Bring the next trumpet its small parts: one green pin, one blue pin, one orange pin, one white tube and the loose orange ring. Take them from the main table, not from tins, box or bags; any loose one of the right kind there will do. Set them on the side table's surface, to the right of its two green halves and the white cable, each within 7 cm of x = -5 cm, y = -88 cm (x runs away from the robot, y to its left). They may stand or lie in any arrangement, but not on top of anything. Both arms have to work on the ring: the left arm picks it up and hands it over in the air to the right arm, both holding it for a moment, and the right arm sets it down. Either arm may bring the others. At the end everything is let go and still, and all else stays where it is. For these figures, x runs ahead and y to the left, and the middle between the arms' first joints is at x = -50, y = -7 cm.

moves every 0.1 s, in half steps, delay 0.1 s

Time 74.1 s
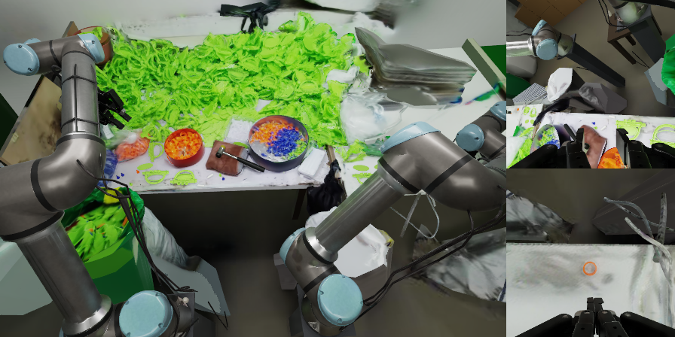C557 R689745408501600500400501493003 L388677412567567468427566483040

R501548499
R500548500
R500548500
R499544499
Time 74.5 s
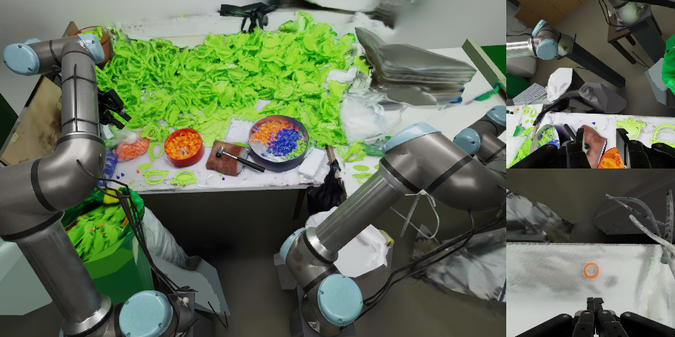C557 R689750408501600500400501493003 L388677412567567468427566483040

R499540499
R499534499
R497528500
R497522500
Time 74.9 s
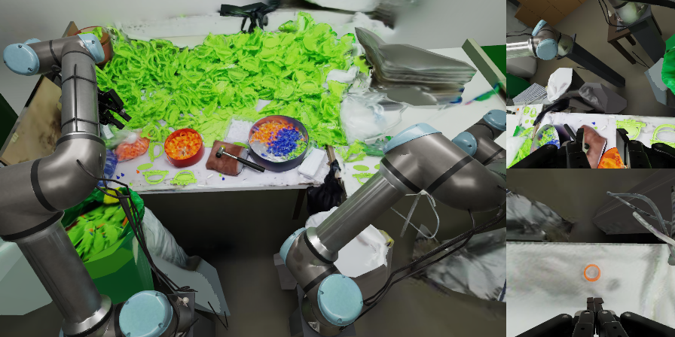C557 R689754408501600500400501493003 L388677412567567468427566483040

R497518500
R497514500500500503515
R497512500500500503515
R497510500500500503515
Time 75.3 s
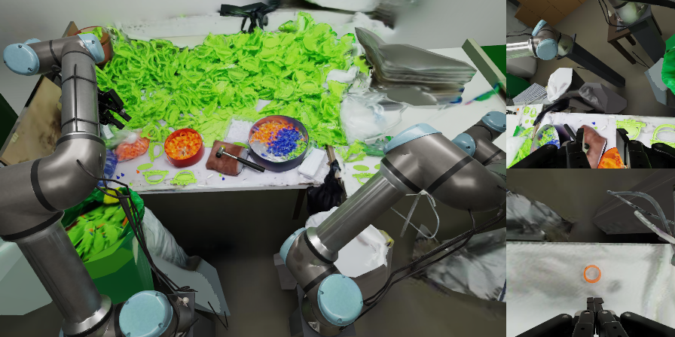C557 R689756408501600500400501493003 L388677412567567468427566483040

R500508500499500501515
R500506500
hold
hold
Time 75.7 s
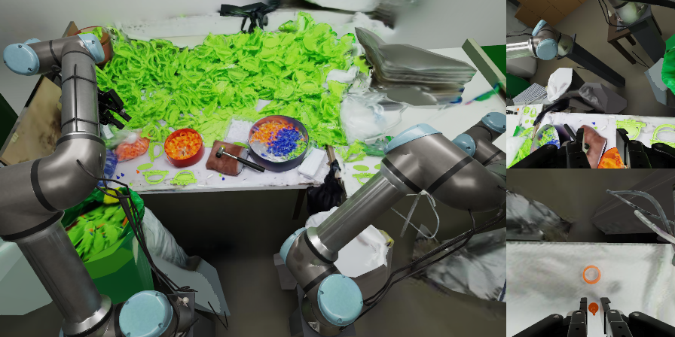C557 R689757408500600500400500493018 L388677412567567468427566483040

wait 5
R500488500
R500480500
R500462500
R500444500
R497428500
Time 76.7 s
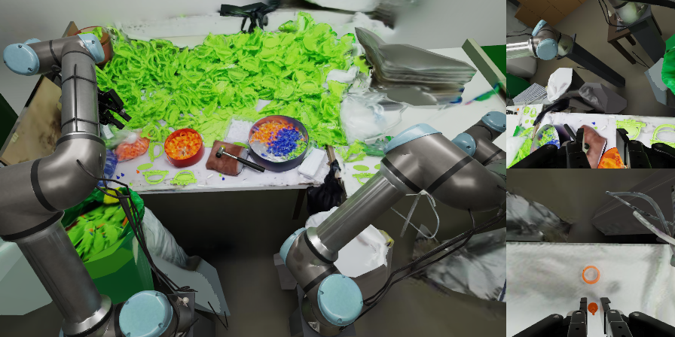C557 R689756408500600499400500493018 L388677412567567468427566483040

R496416498
R488410495
R482406492
R474408488
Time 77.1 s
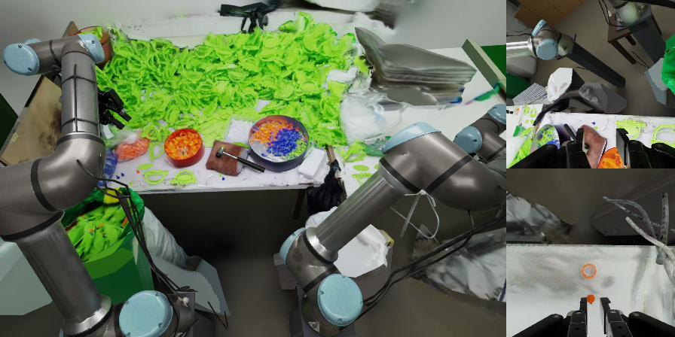C557 R688747407500600499400500493018 L388677412567567468427566483040

R465410485
R457414482
R450418480
R445422477
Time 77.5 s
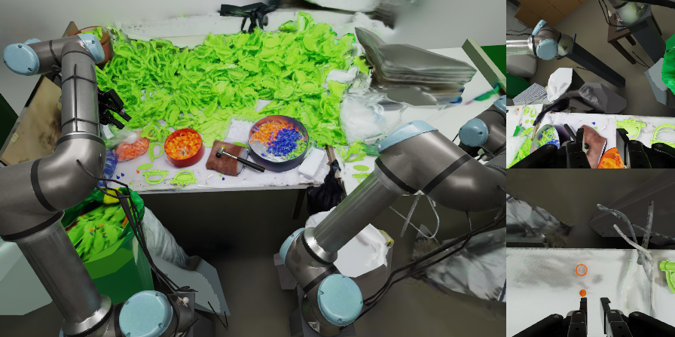C557 R684736406500600499400500493018 L388677412567567468427566483040

R441426475
R438428472
R435430472
R434434470
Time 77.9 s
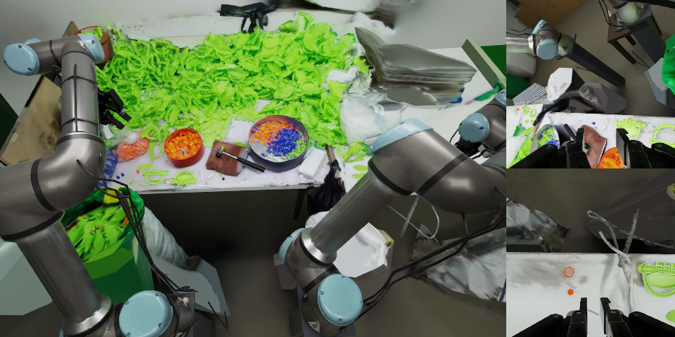C557 R678727403500600499400500493018 L388677412567567468427566483040

R431436470
R448452477
R463466485
R479480492
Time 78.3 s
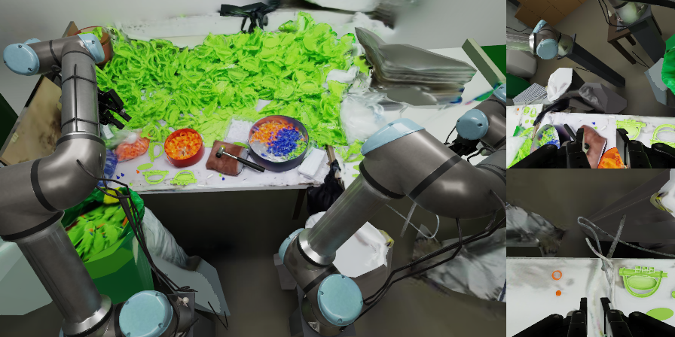C557 R670720400500600499400500493018 L388677412567567468427566483040

R489488496
R495494497
R496496498
hold
